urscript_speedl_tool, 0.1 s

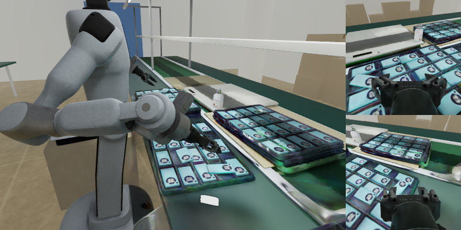R 130 353 569, 60 63 49, 64 -2 -77, 62. L -128 343 1444, 82 57 -7, -10 2 -99, 102. Camera 523, 0 38 93, 100 0 0

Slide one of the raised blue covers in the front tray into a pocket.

speedl(in_tool([0.089, -0.105, 0.099, 0.11, -0.21, -0.19]), a=5) # right
rq_move(205) # right
speedl(in_tool([0.000, 0.000, 0.000, 0.00, 0.00, 0.00]), a=5) # left
rq_move(0) # left
